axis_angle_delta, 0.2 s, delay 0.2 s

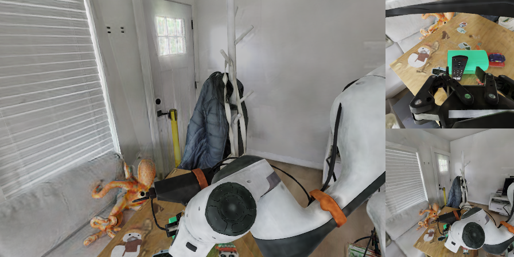R 520 201 143, 56 -45 -70, -63 -78 0, 66. Camera 250 569 597, 50 -79 -36, -86 -51 -6

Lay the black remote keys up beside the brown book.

position: 1.6 -0.8 -1.0; rotation: -0.85 0.48 -0.21 1.3; gripper: 6.6
